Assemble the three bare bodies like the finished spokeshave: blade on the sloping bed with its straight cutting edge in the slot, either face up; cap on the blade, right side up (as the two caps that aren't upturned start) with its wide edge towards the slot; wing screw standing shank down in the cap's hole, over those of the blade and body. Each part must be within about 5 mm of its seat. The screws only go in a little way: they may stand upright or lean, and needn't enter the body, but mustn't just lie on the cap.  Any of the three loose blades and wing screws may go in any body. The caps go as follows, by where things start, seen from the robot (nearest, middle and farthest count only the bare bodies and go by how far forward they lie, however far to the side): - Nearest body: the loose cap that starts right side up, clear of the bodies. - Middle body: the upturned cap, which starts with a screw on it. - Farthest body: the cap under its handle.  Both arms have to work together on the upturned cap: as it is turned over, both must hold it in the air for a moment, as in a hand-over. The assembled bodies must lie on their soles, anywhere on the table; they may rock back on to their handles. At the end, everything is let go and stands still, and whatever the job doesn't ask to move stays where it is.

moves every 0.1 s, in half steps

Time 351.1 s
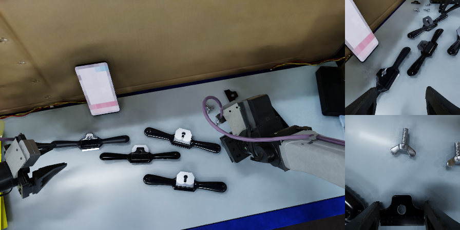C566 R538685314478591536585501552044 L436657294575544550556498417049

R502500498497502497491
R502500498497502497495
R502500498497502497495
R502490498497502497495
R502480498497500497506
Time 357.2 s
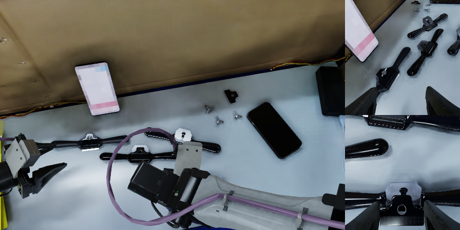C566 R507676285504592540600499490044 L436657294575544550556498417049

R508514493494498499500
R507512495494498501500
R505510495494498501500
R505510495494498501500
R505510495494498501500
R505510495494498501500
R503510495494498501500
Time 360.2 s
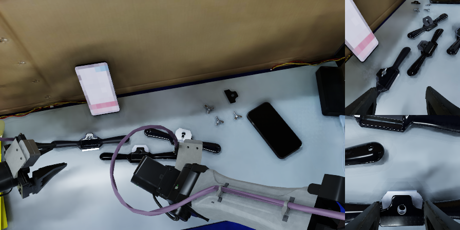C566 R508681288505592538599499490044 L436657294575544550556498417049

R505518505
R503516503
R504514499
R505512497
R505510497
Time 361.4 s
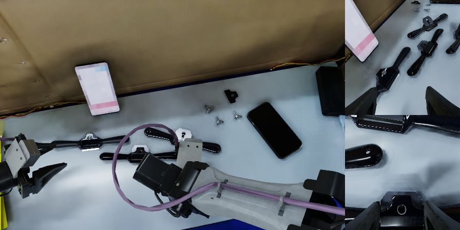C566 R508682289505593537600499491044 L436657294575544550556498417049

R502504498
R502504498
hold
hold
hold
hold
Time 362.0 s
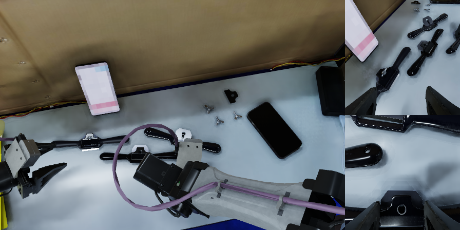C566 R508683289504593537600499491044 L436657294575544550556498417049

hold
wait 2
R502500498500500500515
R502500500500500500515
R500500500500500500510
hold
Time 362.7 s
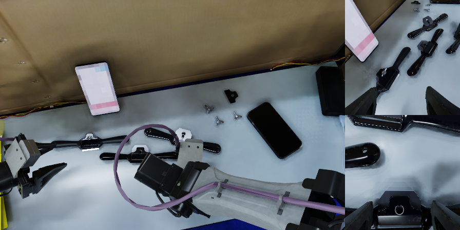C566 R509683289505593537600499491058 L436657294575544550556498417049

hold
R496498501
R497496503
R497494505
R498490510
R497484514
R495466511
R492446508
R488428497
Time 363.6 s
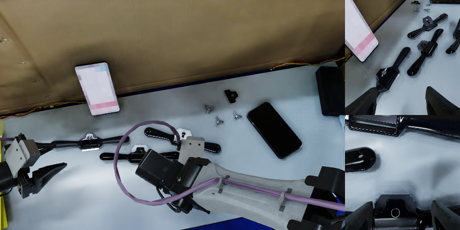C566 R510682290506593536600497491058 L436657294575544550556498417049

R486414487503498505500
R488420481503500507500
R489434477503500505500
R491456484
R494468490
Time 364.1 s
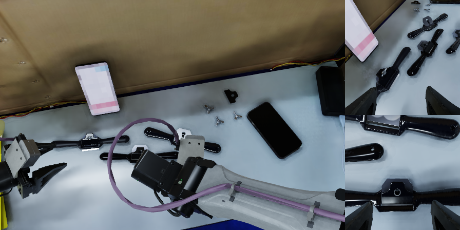C566 R510674287506593535600496492058 L436657294575544550556498417049

R492470498505504507500
R487470501505504507500
R487468503507502508500
R487468503507502508500
R485468503506502510500
R485468505506502510500
R485468503506502510500
R485468503506502510500
R485468503506502510500
R485470503506502510500
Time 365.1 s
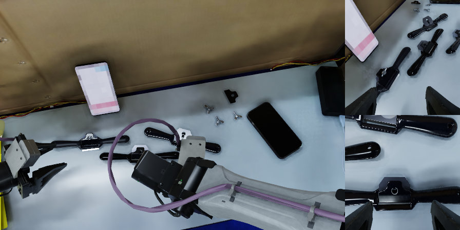C566 R510674286507593535600496492058 L436657294575544550556498417049

R485470503507502508500
R487472503505502507500
R489478504505502505500
R491480504505502505500
R491480504505502505500
R491480504505502505500
R491480504505502505500
R491480504505502505500
R491480504505502505500
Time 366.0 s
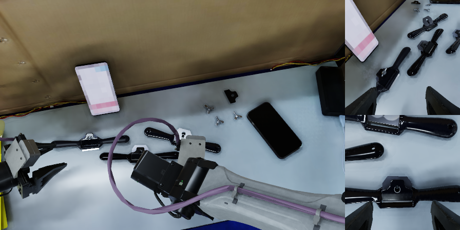C566 R509672286506593535600497492058 L436657294575544550556498417049

R491482504503502505500
R493486505
R497494503
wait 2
R508500512502498498500
R515500524502494498500
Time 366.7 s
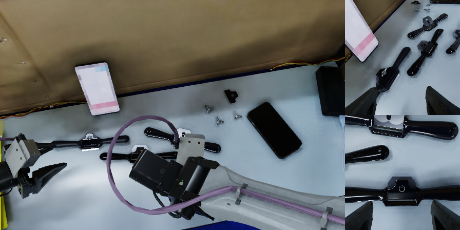C566 R508670287504593537600500491058 L436657294575544550556498417049

R528502549504488499500
R540506570506484499500
R543510567504482499500
R539514566504476499495
R533514566504470501495
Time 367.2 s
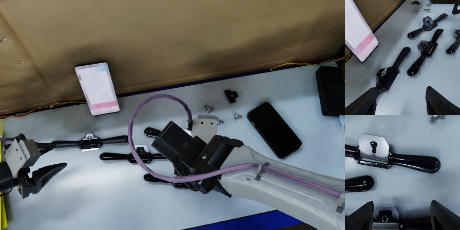C566 R517670299503592539600499495055 L436657294575544550556498417049

R535514573504470501500
R534512577503468503500
R532512577505466503500
R531516574505466503500
R531520574504466501495
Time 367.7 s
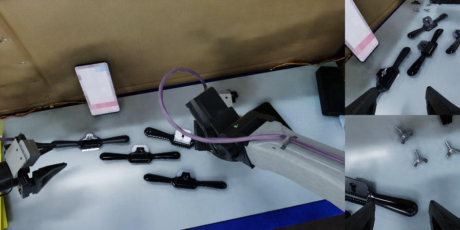C566 R526670315497590543600500506052 L436657294575544550556498417049

R529522576504466501500
R529526576502466500500
R525522581503464503500
R522514587507464504500
R520514586509466504500
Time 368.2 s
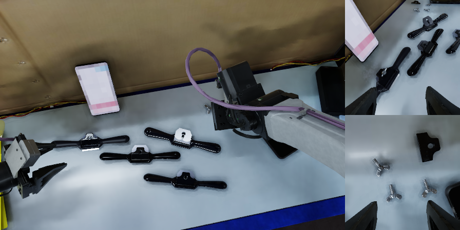C566 R536672329492590543598499519049 L436657294575544550556498417049

R507514561507472504500
R505514554505474505500
R504514548503476505500
R505514550503478505500
R509518545503480503500
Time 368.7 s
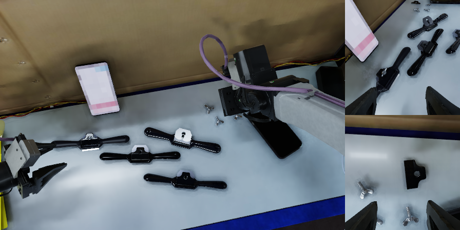C566 R540672339488589544596499528049 L436657294575544550556498417049

R506518536503482503500
R501518531503482505500
R497516524503486505500
R497514524503488505495
R497516524503488505495
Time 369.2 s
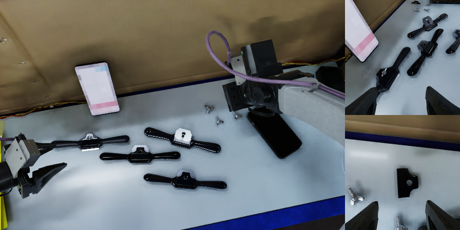C566 R542673343486589544594498533046 L436657294575544550556498417049

R498516528501488504500
R502516529501490504500
R499516522501490504500
R497518512499492504500
R494520507499492504500
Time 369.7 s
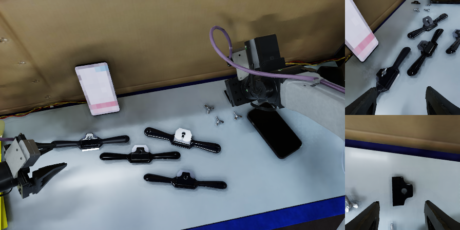C566 R543672346485588545594498535044 L436657294575544550556498417049

R494520507499492504500
R494520507499494504500
R494522507499494504500
R496520507499494504500
R494520507499494504500
R496522507499494504500
R496520507499494504500
R496520507499494504500
R494520507499494504500
R494520507499494504500
R494520507499494504500
R494520507499494504500
R494520507499494504500
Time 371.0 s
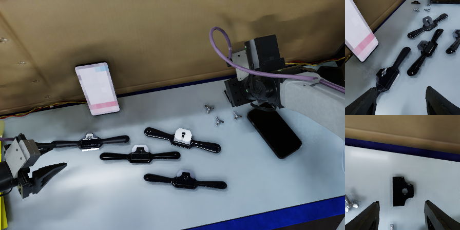C566 R542673346484588544593499536044 L436657294575544550556498417049

R496516507
R496506507
R496498507
R497496505
R497498505
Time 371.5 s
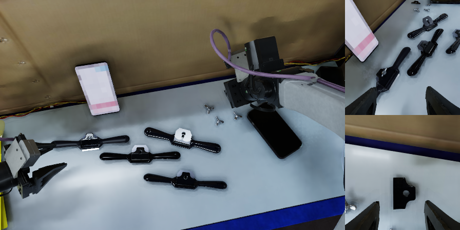C566 R542675346482588543593500538044 L436657294575544550556498417049

R499498504
R499498504
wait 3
R499504504
R499510504
R499514504
R500518502
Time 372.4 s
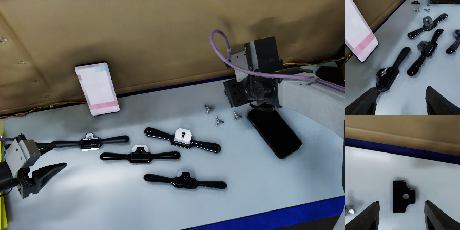C566 R542676347482588544592500538044 L436657294575544550556498417049

R500518502
R500520502
R500522500
R502524498
R502526498
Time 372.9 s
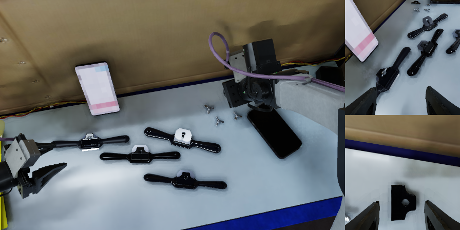C566 R542679348482587545592500538044 L436657294575544550556498417049

R503524497
R501526494
R502526492
R502528492
R502530490
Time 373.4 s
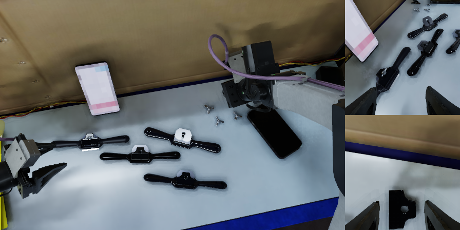C566 R542681350481587546592500538044 L436657294575544550556498417049

R503532488
R503532486
R503532486
R503532484
R503532484
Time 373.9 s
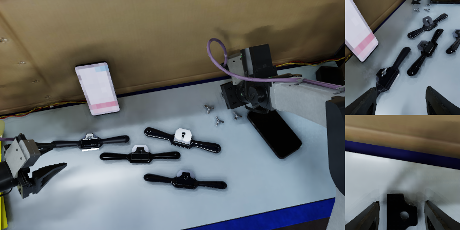C566 R541684350481587546592500538044 L436657294575544550556498417049

R503528484
R503524484
R500500500500500500500
R500500500
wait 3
R501504494
R502506492
R503508486496500499500
R504510480494502499500
R505512479492502498500
R505516479492502498500
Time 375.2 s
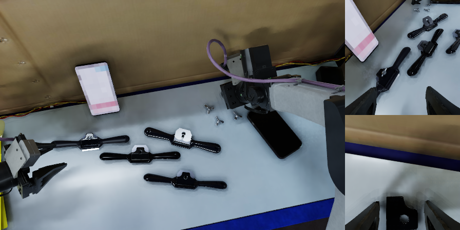C566 R541685351481586547592500538044 L436657294575544550556498417049

R505522477492502498500
R505522479492502498500
R505524479492502498500
R504524480494502499500
R504524480494502499500
R504524480494502499500
R505524479492502498500
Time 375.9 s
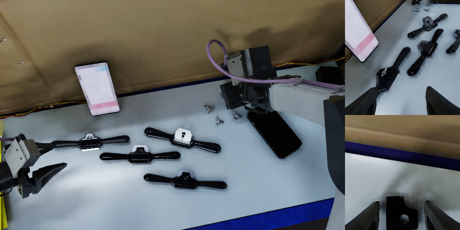C566 R541685351481586547592500538044 L436657294575544550556498417049

R505524479492502498500
R500500500500500500500
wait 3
R500500498
R501500496
R504498491496502499500
R505498485494502499500
R505498485494502499500
R506500483492502498500
R507504479492502498500
R507506479492502498500
R507510479492502498500
R507512479492502498500
R507514479492502498500
R507514479492502498500
R507512479492502498500
R507512479492502498500
R507514479492502498500
R507512479492502498500
R507512479492502498500
R507512479492502498500
R507512479492502498500
R507514479492502498500
R500500500500500500500
hold
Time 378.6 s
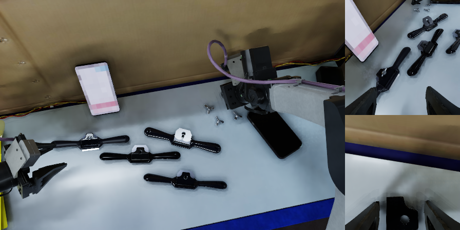C566 R541685351481586547592500538044 L436657294575544550556498417049

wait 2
R500498498
R501496496
R504496491
R505496485
R509496479
R509496475
R509496479
R508496483
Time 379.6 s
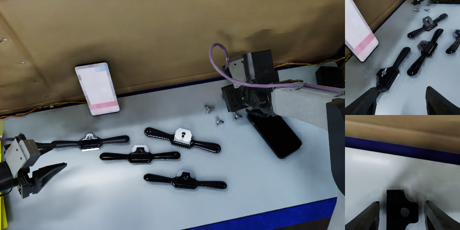C566 R542685349480585548593500538044 L436657294575544550556498417049

R507498485
R507498485
R507498485
R507496487
R505498487
R505498487
R507498487
R507498487
R505498487
R505498487
R507498487
R507496487
R505498487
R505498487
R505498487
R507498487
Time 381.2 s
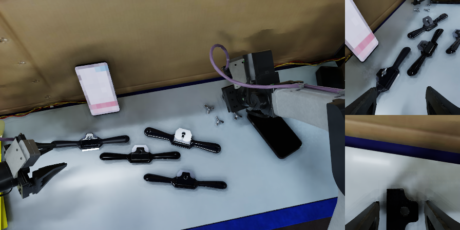C566 R542685349480585548593500538044 L436657294575544550556498417049

R505498487
R505498489
R506498489
R505498489
R504498491
R504496491
R504496491
R504496491
R504496493
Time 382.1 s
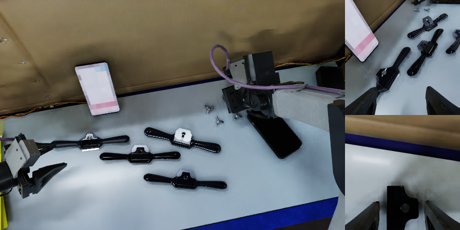C566 R542685348480585548593500538044 L436657294575544550556498417049

R504498493
R503498495
R503498495
R503496495
R503498497
R500500500
R500500500500500498495
R500500500500500500495
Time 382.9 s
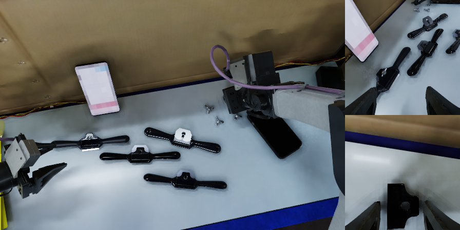C566 R542685347480586547593501538041 L436657294575544550556498417049

R500500500500500500491
R500500500500500500491
R500500502500500498491
R500500502500500498491
R500500502500500498491
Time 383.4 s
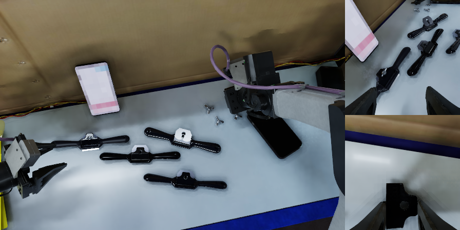C566 R542685347480586547593501538031 L436657294575544550556498417049

R500500502500500500495
R500500502500500500495
R500500502500500500495
R500500502500500500506
hold
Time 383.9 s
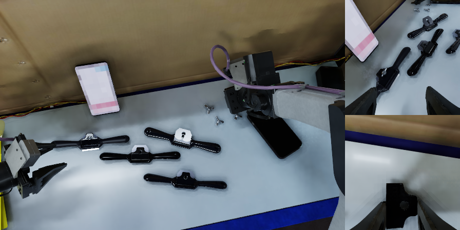C566 R542685347480586547593501538031 L436657294575544550556498417049

hold
R500490500 L504498501494498499500
R500480500 L508496502490496498500
R500452498 L518492504479492493500
R501426496 L526488504469488491500
R495402497505500505500 L536484506461486490500
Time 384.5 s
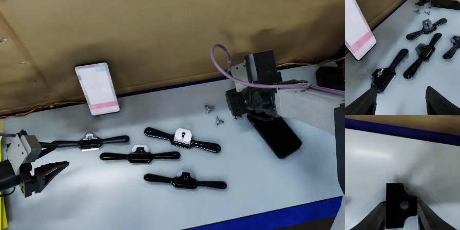C566 R543684344481588543593501538031 L437656294575545549559490420049

R487382503510502512500 L540484507456482486500
R470386498512504527500 L538486506452480485500
R456398486510504539500 L536490506448478485500
R445414472507506551500 L533490507448478485500
R441428459504506556500 L535488508448478485500
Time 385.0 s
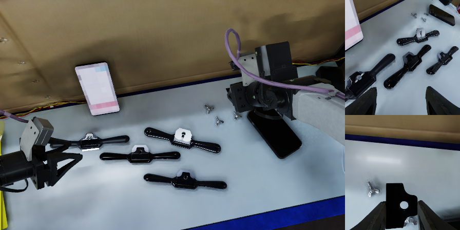C566 R540668338470585544592515535031 L446653297576551542563459434049

R436428457503506560500 L535486508450478485500
R432418467509506563500 L535484508450478487500
R428410474512506566500 L533482509452478487505
R426406474512506566500 L533480509452478487505
R424404473512504566500 L532478511452478487500
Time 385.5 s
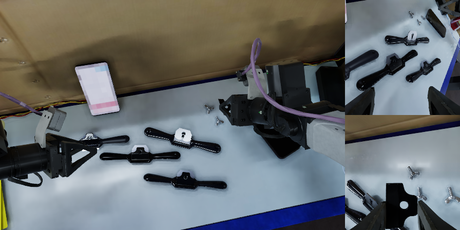C566 R532661326448573544585545527031 L454651298577554534563435459054

R424402471514504567500 L532476511452478487500
R426400472514506567500 L532474511452480487500
R427398470514506567500 L532474511452480487500
R428394472514506567500 L535474510452480487500
R432390473516506569500 L535480508450478487500
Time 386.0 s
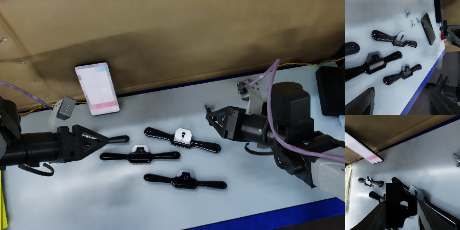C566 R521653316430553547568570521031 L461648301580554526559420487054

R435388471516506569500 L535482508450478487500
R435386469516506569500 L535482508450478485500
R437382470518506567500 L535482510450478485500
R443380471519506565500 L537484510448480485500
R458390485519508555500 L538484512449480483500
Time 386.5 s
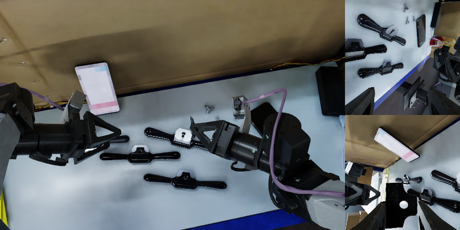C566 R510645306418530549543589517031 L468645302582554519551416518054

R470398496520508547500 L540486513447478482500
R482410506521508535500 L541486511447478480505
R490424508519506527500 L543484511447478478505
R494438509519504518500 L542482513449478479500
R494446507517502516500 L542484513449478479500
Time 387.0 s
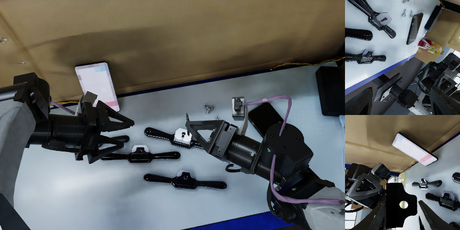C566 R508639305417519552532593517031 L475643303585550513539422549058

R495450505517502514500 L542482513447478478500
R495452503516502512500 L542482515447478478500
R495454503516500512500 L542482515447478478500
R493454503516500512500 L544482514447478478500
R493454503516500510500 L544480514447478478500
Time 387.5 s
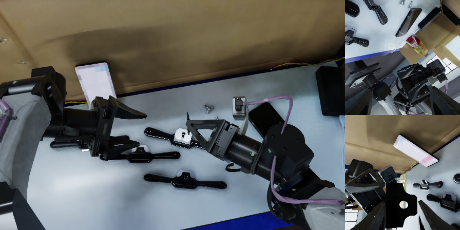C566 R508639306417518553532593517031 L482641304589544509523437575058

R493454503516500510500 L544480516449478479500
R493454503516500510500 L541482519453478480500
R493454503516500510500 L537484520457480482500
R493454503516500510500 L531486519465484484500
R495456503516500510500 L525488516470486485500
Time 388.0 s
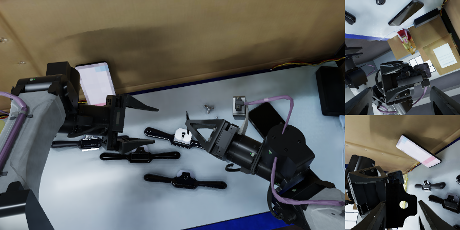C566 R508638305417517553531593519031 L489639305592538508510457590058

R495464503512500509500 L523490515474488488500
R497476503509500506500 L522490513476490489500
R497484503505500503500 L523492509478490489500
R497488503 L521492509480492489500
R498488502 L521492507484492490500
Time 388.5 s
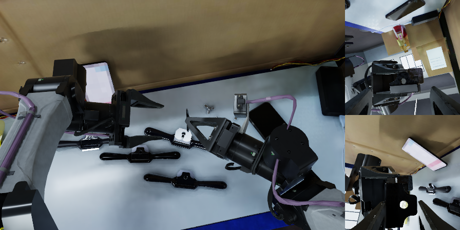C566 R507635306417513554529593523031 L492638306594534509501473596058

R498488502 L515490505490496492500
R498488502 L512492503495496495500
R499490504 L507490504
R499490504 L508490502
R497490503 L506488501
